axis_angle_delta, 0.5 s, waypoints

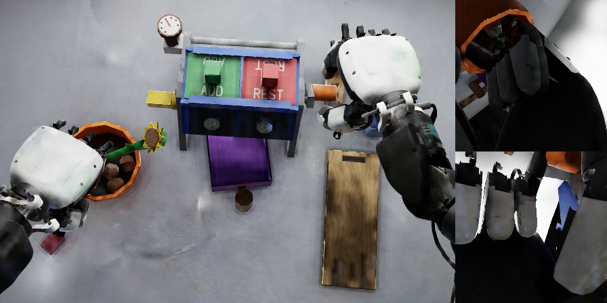R 557 -80 82, 10 77 -63, -98 -2 -18, 38, tips 44 105 69, 46 42 75, 27 74 5, 40 74 -9, 51 73 -27. L 380 233 53, -13 -56 -81, 96 -27 3, 4, tips 36 -87 65, 34 -56 67, 12 -75 5, 24 -76 -10, 38 -78 -26. Camera 229 24 890, 27 3 -96, 11 -99 0

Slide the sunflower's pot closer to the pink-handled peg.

right position: 0.0 0.0 0.0; gripper: 4.3; thumb: 0.0 0.0 0.0; index: 0.0 0.1 0.0; ring: 0.0 0.0 0.0
left position: -2.3 -0.4 -0.1; rotation: 0.05 -0.01 -1.00 25.8; gripper: 0.0; thumb: 0.0 0.0 0.0; index: 0.0 0.0 0.0
